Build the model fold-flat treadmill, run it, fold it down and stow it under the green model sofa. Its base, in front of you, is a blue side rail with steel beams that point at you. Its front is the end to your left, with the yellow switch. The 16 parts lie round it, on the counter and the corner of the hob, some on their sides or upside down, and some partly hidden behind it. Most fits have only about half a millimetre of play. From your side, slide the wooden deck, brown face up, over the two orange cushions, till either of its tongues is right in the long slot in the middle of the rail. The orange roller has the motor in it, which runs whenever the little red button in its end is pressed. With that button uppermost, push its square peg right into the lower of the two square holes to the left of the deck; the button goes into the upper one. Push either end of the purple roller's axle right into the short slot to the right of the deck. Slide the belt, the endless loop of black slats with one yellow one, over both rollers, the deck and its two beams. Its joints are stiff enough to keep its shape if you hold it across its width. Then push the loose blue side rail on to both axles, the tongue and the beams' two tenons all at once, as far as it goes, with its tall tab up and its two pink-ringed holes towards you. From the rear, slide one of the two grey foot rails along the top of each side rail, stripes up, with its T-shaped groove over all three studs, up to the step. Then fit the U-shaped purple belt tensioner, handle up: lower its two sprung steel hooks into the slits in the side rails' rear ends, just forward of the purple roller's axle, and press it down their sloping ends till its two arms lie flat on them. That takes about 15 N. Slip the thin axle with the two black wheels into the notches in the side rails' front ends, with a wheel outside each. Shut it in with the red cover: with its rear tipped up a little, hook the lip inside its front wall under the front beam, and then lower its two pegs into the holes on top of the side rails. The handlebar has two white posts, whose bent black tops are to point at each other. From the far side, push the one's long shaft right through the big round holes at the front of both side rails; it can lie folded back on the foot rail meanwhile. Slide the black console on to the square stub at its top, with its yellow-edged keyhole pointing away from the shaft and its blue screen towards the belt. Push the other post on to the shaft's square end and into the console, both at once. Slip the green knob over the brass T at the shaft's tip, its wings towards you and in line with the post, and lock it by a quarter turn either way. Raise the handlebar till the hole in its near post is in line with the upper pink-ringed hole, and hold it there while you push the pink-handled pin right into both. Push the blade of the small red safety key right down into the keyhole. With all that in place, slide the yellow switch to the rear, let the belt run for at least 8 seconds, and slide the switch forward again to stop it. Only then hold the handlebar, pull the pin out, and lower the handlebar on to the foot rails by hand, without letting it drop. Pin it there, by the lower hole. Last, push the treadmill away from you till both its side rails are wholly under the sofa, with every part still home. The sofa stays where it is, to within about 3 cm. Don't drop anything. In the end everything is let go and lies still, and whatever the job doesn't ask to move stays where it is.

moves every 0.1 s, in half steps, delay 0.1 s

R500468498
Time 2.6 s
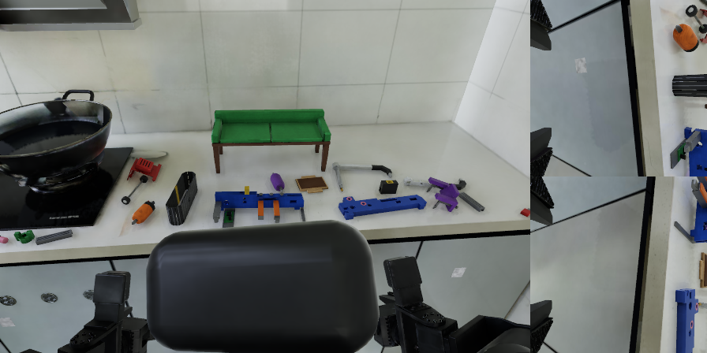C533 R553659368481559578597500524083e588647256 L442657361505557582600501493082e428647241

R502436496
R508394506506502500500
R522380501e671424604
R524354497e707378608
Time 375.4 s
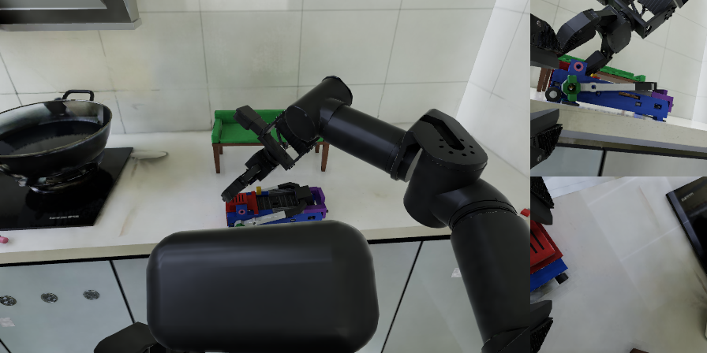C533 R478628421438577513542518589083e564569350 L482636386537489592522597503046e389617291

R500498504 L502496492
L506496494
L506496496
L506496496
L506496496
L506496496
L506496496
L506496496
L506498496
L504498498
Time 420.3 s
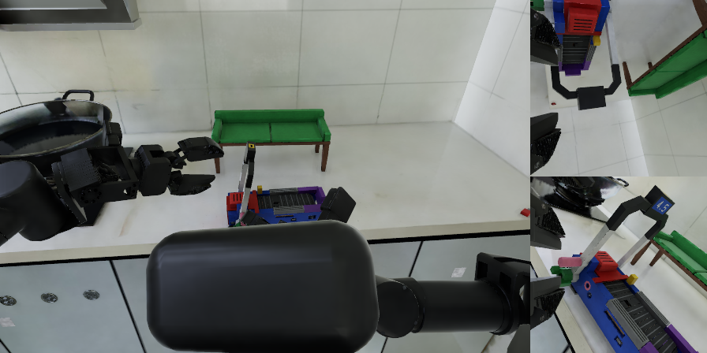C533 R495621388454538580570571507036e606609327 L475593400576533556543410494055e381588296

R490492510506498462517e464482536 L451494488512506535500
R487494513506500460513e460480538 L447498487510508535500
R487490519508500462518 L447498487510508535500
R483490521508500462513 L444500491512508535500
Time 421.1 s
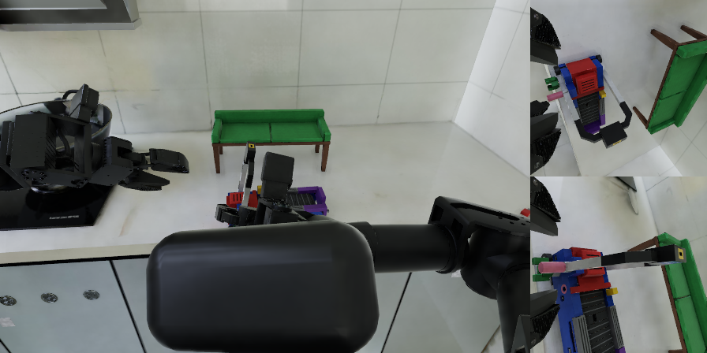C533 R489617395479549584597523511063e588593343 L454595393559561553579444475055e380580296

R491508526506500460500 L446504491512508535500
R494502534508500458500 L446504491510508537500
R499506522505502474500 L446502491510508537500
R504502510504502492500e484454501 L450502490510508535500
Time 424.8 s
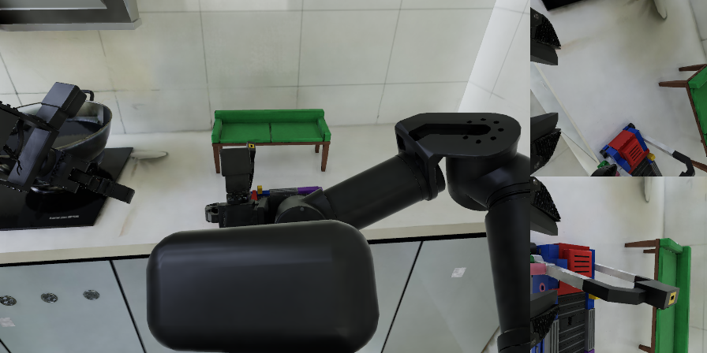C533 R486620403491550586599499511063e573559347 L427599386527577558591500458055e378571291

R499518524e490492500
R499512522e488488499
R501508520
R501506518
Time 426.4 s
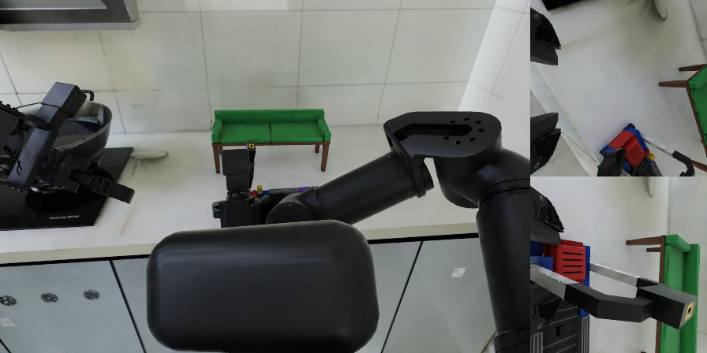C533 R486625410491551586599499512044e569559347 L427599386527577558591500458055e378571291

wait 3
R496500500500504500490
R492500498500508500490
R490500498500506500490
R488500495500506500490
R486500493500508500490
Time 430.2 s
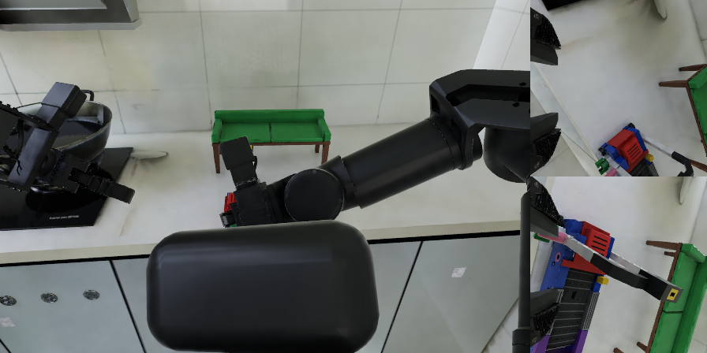C533 R498617397493562578593476528059e580542338 L427599386527577558591500458055e378571291

R574492498489480473500
R554492503493488484500
R554492505493488486500
R566496503491484482500
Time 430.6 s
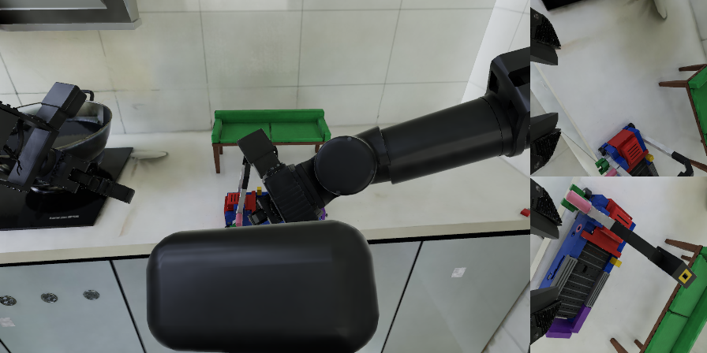C533 R509617396492569572584466542056e589537332 L427599386527577558591500458055e378571291

R566494507493488484500e543502478
R566496505493488484495e541508482
R568498503491486484495
R570494505493486484495
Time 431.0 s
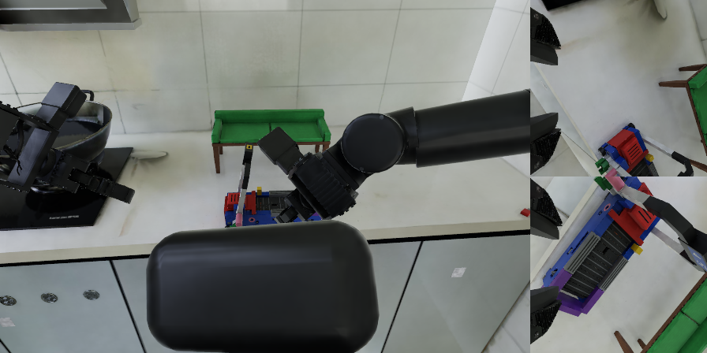C533 R521616396494573568576459551054e596537328 L427599386527577558591500458055e378571291

R572494507493486484495
R576498506493486482500
R578498506493488482500
R548500502494494490500e520514493
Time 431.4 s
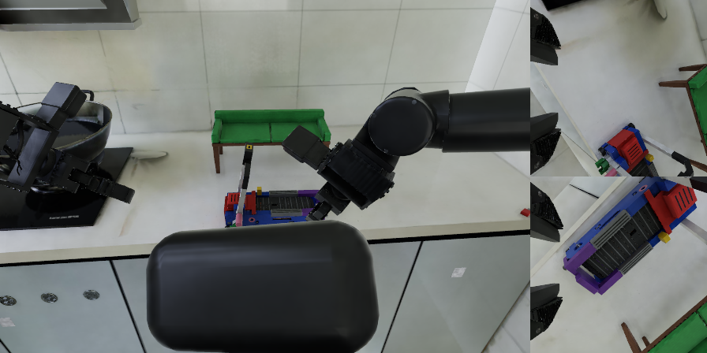C533 R537616397496578562562453563049e603538323 L427599386527577558591500458055e378571291

R548498504494494490500e522518495
R560500505493488488500
R574500508493488486500
R544500502494492492500
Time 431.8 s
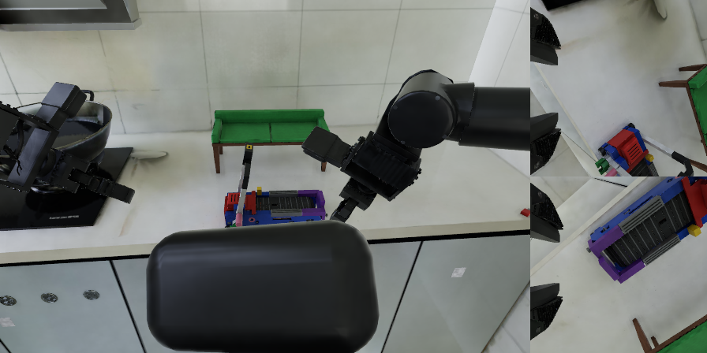C533 R550616399499581559553451569049e608541321 L427599386527577558591500458055e378571291

R542498502494492490495
R560498505495488486495
R574500506493488486500
R542500500494492492500
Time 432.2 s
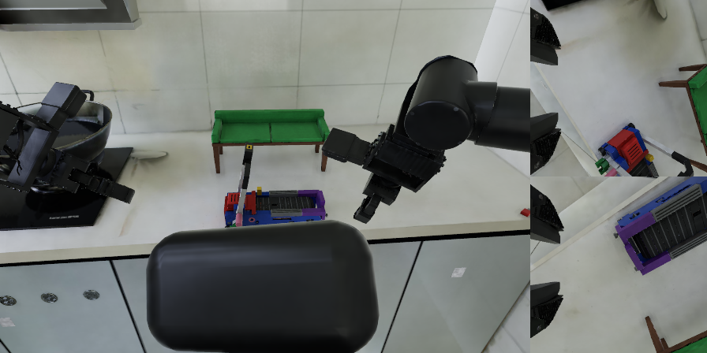C533 R561616400502583555543450575045e612543318 L427599386527577558591500458055e378571291

R540500498494492492500
R558502503493488486500
R574506502493488484500
R544508496494492490500
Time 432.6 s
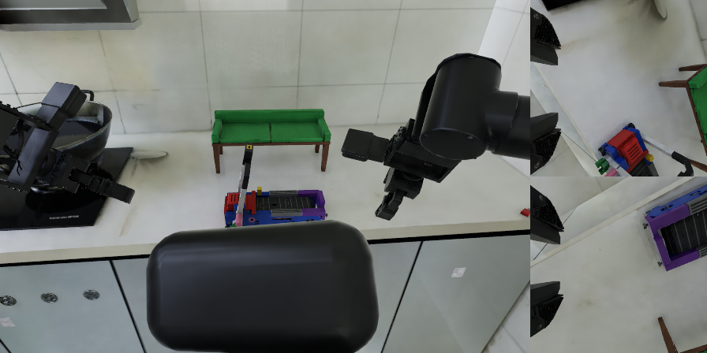C533 R572616402505585552533449579045e617545314 L427599386527577558591500458055e378571291

R544508496494492492495
R560504505493488488495
R576508502491488486500
R546508498494494490500
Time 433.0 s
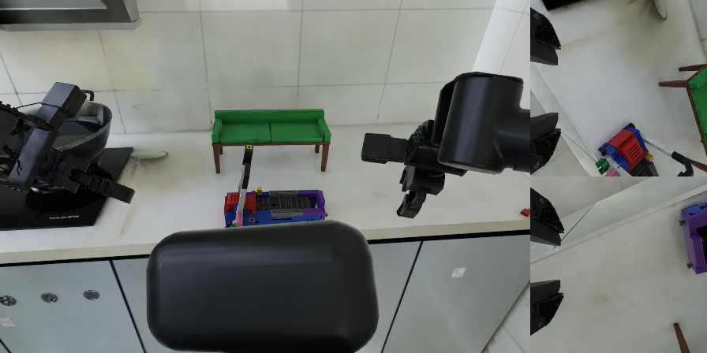C533 R583616403508587549522450584040e620545309 L427599386527577558591500458055e378571291

R546510498494494492500
R560506505493488488500
R578510504491488486500
R550506502494494490500
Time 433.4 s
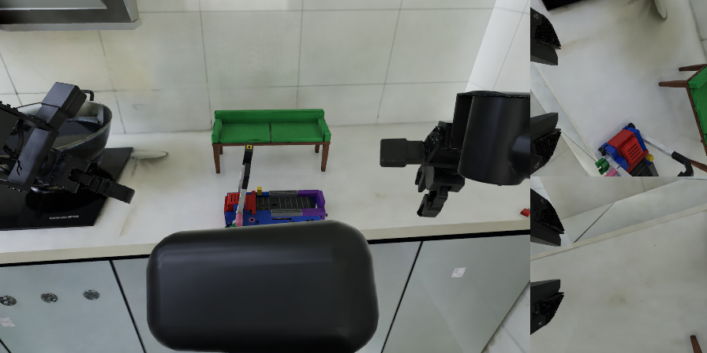C533 R594617404512588546511453587040e623546304 L427599386527577558591500458055e378571291

R550506502494496490500e514518491
R562504507493488486500e519526487
R574512506491488488500
R548508502494494492500
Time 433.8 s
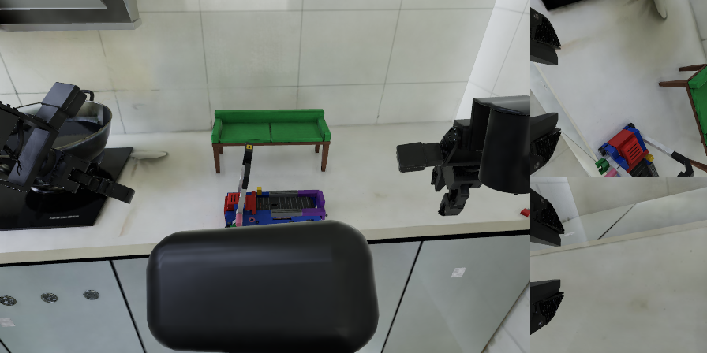C533 R606618405517589543501456590040e626549302 L427599386527577558591500458055e378571291

R550506504494494490500
R562506507493488486500e518538493
R578508508491488484500e522550493
R544510504494494494500
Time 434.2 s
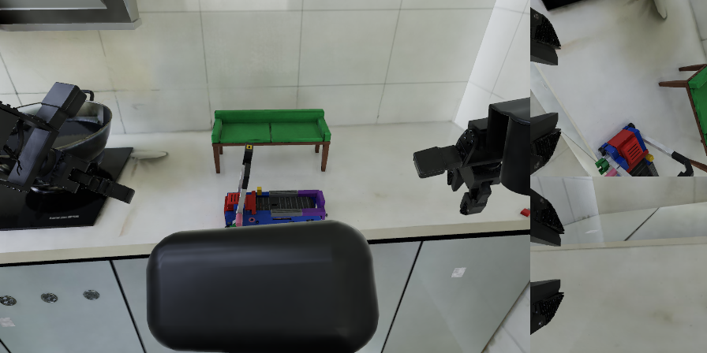C533 R618619406522589540490461592040e628552300 L427599386527577558591500458055e378571291

R544504508494492492500
R560504511493486486500
R578510510491488484500e510532502
R578510508491488482500e508534504
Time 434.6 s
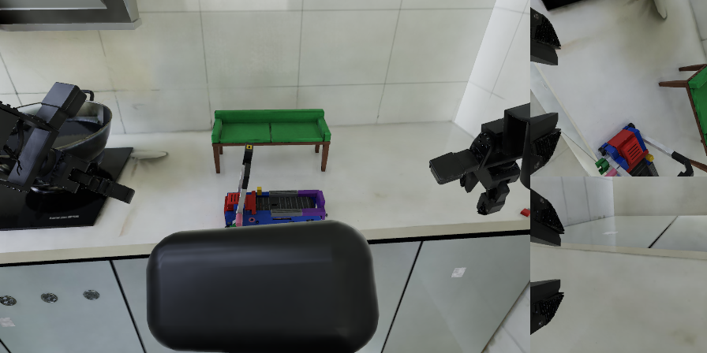C533 R629620408528588538478467592040e629556300 L427599386527577558591500458055e378571291

R574514510491486484500
R566508511491486484500
R570508511491486482500
R574514510489484479500e491498520
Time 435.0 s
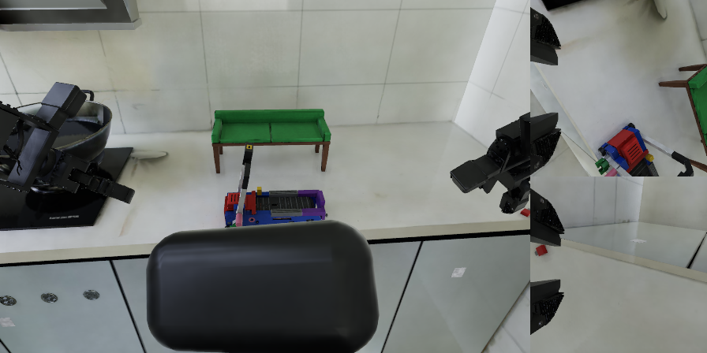C533 R642621411534587537464476590040e629558302 L427599386527577558591500458055e378571291

R560514505491488484500e493502516
R556512509489486481500
R557510513489480477500
R548510504491488484500
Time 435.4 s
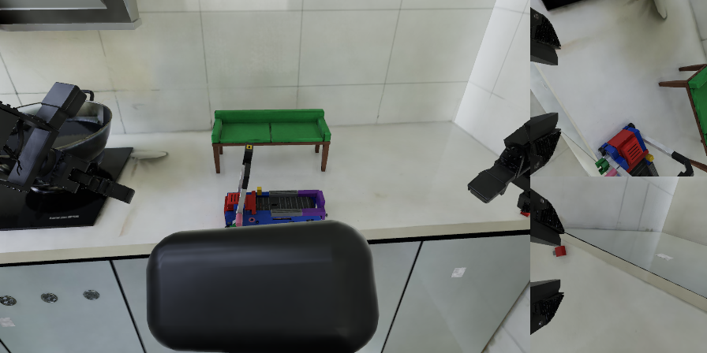C533 R654623413542583536450489586040e627556306 L427599386527577558591500458055e378571291

R540516500491492488500
R536512508493488486500
R538514506493490486500e493508516
R528512501494494490500e497510512
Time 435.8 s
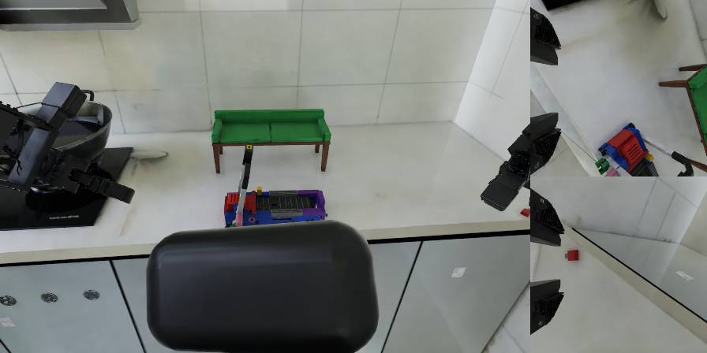C533 R662626414548581534444499583040e624555310 L427599386527577558591500458055e378571291

R518510505
R514508505
R514508503
R512508505
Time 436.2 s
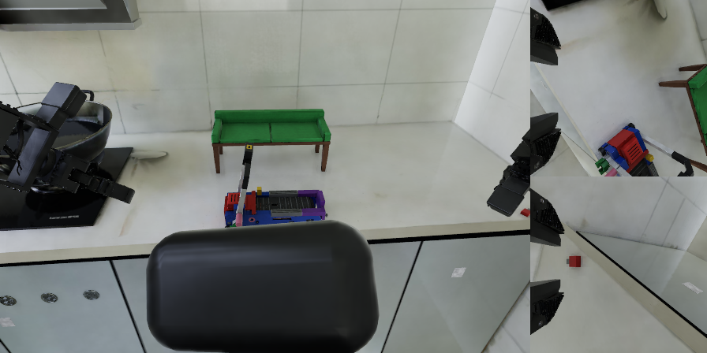C533 R665628415549580534443500582040e624557312 L427599386527577558591500458055e378571291

R510508504
R510508504
R510506504
R506504502
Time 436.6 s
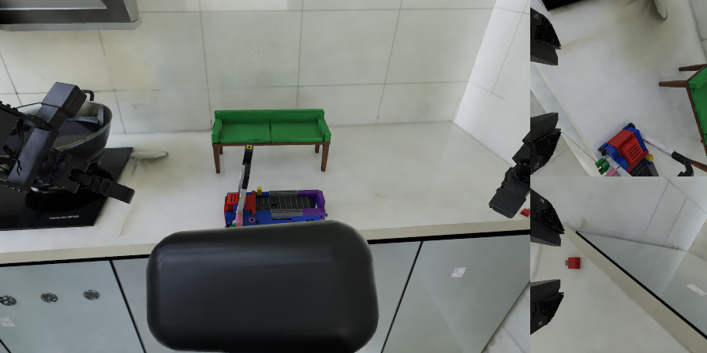C533 R667629416549580534443500582040e623557313 L427599386527577558591500458055e378571291

hold
hold
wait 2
R508516506
R513530511
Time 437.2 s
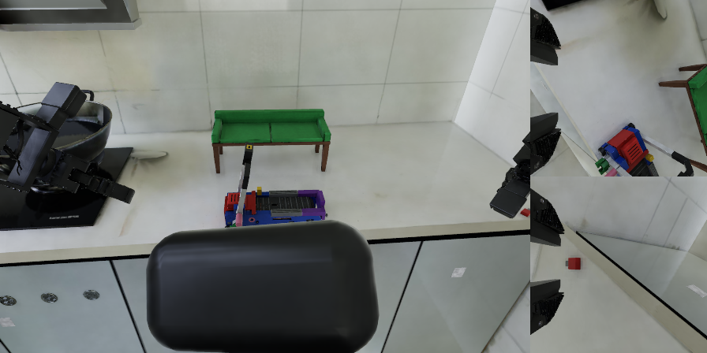C533 R667631416548580534442500582040e622558314 L427599386527577558591500458055e378571291

R516530505
R514524505
R512518509
R512514507
